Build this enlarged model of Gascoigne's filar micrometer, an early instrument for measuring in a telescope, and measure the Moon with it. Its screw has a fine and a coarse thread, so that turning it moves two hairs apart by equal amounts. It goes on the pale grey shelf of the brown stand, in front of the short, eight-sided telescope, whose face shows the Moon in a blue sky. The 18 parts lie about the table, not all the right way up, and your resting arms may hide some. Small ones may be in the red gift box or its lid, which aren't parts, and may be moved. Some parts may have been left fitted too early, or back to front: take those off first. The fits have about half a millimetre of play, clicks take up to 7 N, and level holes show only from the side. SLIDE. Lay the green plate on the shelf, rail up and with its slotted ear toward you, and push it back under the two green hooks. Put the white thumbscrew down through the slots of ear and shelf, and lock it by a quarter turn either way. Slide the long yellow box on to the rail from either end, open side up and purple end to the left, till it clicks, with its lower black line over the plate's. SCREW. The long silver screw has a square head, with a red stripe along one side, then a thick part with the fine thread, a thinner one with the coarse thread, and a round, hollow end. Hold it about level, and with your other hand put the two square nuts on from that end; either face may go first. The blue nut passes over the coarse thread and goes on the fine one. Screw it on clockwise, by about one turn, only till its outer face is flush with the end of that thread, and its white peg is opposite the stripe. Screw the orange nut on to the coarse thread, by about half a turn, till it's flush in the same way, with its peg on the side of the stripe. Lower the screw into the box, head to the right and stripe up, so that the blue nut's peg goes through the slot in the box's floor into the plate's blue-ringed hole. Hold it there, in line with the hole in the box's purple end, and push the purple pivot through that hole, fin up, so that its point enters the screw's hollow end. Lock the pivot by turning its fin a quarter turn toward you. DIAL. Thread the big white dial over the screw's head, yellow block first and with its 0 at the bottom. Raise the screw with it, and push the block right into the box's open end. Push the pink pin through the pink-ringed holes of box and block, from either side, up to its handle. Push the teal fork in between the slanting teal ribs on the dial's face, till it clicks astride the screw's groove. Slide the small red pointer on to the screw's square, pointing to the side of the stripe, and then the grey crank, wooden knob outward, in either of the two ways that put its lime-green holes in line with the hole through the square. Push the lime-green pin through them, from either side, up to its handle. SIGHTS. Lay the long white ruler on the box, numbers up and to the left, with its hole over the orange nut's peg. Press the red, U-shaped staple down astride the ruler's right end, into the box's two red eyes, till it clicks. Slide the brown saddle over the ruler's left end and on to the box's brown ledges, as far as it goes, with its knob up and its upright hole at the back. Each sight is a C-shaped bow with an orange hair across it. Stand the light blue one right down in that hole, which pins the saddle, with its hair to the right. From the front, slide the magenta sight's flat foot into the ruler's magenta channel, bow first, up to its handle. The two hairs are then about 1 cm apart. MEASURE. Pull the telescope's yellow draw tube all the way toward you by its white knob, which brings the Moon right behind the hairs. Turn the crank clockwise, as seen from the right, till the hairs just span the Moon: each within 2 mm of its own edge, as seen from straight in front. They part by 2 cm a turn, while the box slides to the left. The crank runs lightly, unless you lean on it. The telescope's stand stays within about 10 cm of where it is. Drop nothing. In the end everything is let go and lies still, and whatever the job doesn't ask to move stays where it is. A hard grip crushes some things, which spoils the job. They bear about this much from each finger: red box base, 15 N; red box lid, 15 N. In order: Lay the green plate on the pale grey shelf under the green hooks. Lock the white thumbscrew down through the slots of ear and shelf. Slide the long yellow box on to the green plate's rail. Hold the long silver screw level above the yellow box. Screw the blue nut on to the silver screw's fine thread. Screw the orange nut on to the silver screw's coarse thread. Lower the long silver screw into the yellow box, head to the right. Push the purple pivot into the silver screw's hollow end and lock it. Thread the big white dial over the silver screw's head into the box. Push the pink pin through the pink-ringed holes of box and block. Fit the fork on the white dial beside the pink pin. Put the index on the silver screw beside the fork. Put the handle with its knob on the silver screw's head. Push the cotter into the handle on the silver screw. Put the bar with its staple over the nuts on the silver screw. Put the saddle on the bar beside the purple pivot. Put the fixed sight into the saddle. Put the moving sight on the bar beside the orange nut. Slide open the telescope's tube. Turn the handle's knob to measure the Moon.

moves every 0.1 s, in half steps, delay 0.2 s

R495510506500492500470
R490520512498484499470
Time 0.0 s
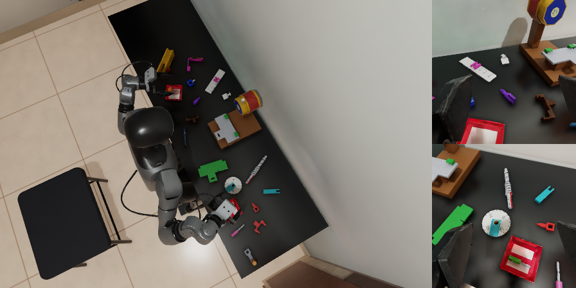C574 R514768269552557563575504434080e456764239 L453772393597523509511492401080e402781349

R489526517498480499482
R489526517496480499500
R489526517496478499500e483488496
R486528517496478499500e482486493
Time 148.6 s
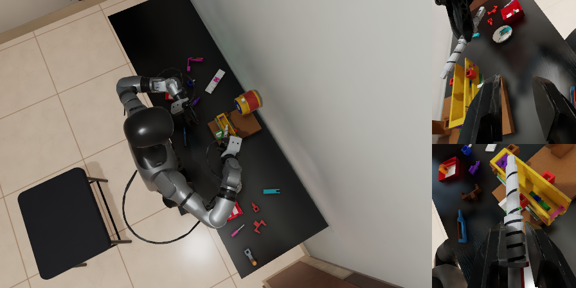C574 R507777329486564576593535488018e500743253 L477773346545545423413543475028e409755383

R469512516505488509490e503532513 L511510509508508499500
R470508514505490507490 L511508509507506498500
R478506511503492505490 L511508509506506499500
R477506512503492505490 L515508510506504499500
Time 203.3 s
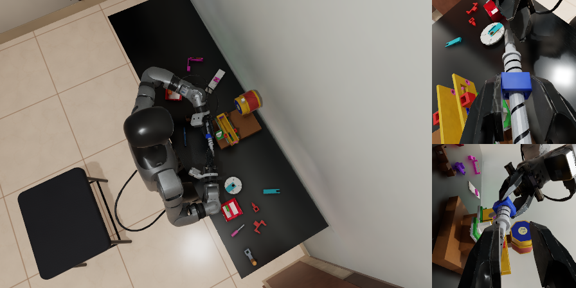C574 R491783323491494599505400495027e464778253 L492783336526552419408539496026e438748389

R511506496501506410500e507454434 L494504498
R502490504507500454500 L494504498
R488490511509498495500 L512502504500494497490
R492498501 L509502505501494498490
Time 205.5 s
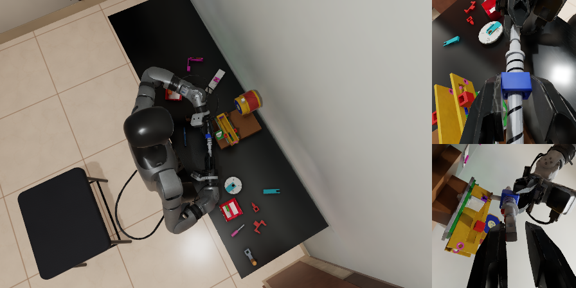C574 R492787321496487599446417487019e462774248 L492784336525553419408538497026e438748389

hold
hold
hold
hold
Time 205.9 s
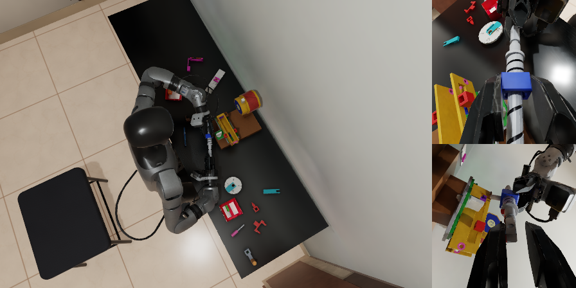C574 R492787321496485599447417485019e463774248 L492784336525553419408538497026e438748389

hold
hold
hold
R500500500498500499481
R500500500498500499481
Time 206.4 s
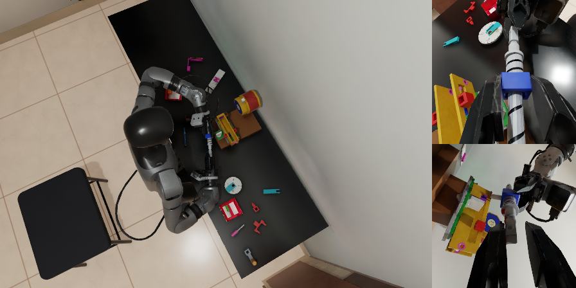C574 R492787321496485599447417485019e463774248 L492784336524553419408538497026e438748389

R500500500500500500490
R500500500500500500490
R500500500500500500490
hold
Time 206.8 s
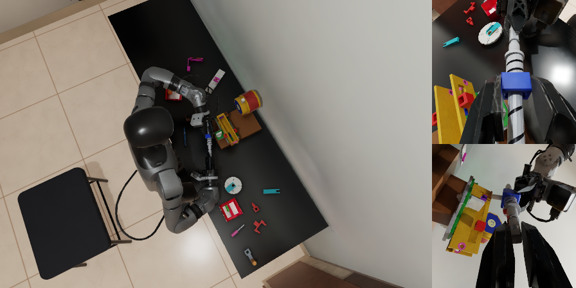C574 R492787321497485599447417485011e463774248 L492784336524553419408538497026e438748389

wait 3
R500500500500494538490 L498500499501502498490
R500500500498488578490 L498500499503504497490
R500500500497484608490 L498500499502506494490
R498498499496482616490 L497498497504508493490
R498498499498482617490e540488499 L498498496504508493490
R498498496498482617490e540486499 L497498495501506493490
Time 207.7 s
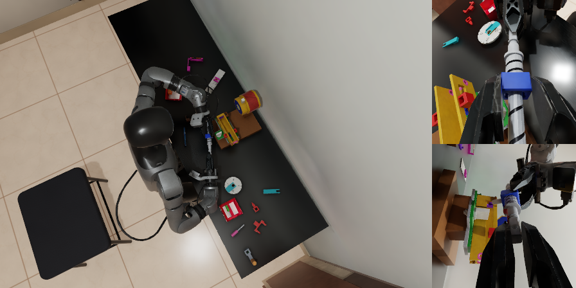C574 R492787322497485599488402485011e467773248 L491784336524554419408540499026e438748389

R501498496496482618490 L498498496501504493490
R501498496498484620490 L499498494499504492490
R501498496496484618490 L499496494499504492490
R501498496496484618490 L499496494499502492490
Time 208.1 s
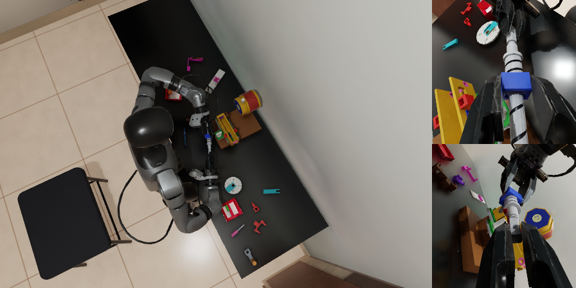C574 R492787322496486599553416490011e474771248 L491785336524555420410543503026e438748389

R501500496496484618490 L499496494499502492490
R500502497498486620490 L499498494498502493490
R498502496497486621490 L499498494498504493490
R500502497496484618490 L498498496498504493490
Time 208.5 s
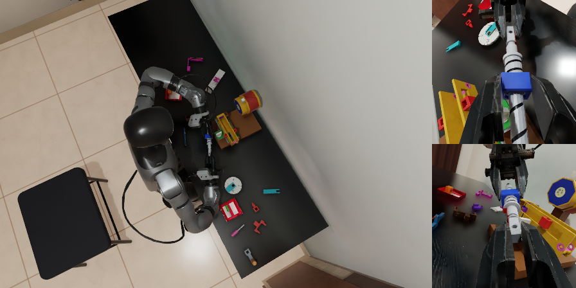C574 R492787322495486599595469500011e482767249 L491784336525554420412547504026e437748389

R501502496496484618490e506478487 L498500496498504493490
R500504497495484617490e501478483 L499502494498504493490
R501500498496484616490 L499500494498502493490
R503500500495482614490 L500500497498502493490
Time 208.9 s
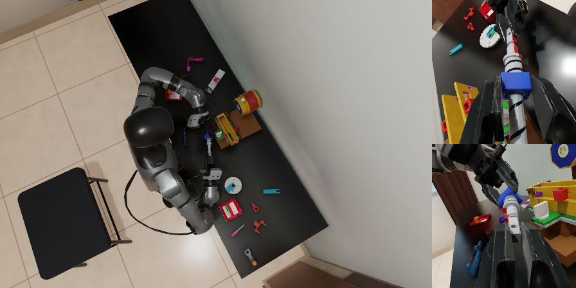C574 R492787321497485599592538509011e487762248 L491784335525553419414550506026e437748389

R501500498498488576490 L500498497497500495490
R501500498498494537490e498494496
R501500498499498507490
hold
